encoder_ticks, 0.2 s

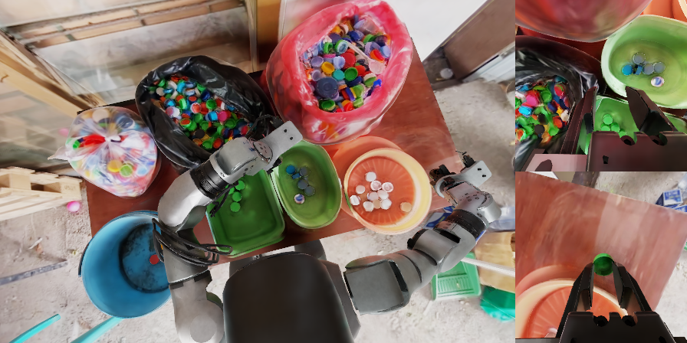R joints -6 -58 -47 49 63 57 -5, 123 -526 40, 33 -42 -85, -92 -34 -19, 23. L joints -101 22 -59 16 -87 81 9, 290 -66 146, 19 -37 -91, -93 -36 -5, 39. Camera 160 7 724, 16 -4 -99, -25 -97 0
1976,1391,1512,2610,2761,2695,1992,23,898,2294,1372,2233,1053,2967,2150,39

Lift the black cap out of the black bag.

1986,1382,1516,2614,2753,2693,1997,16,907,2406,1392,2252,1064,2963,2130,40
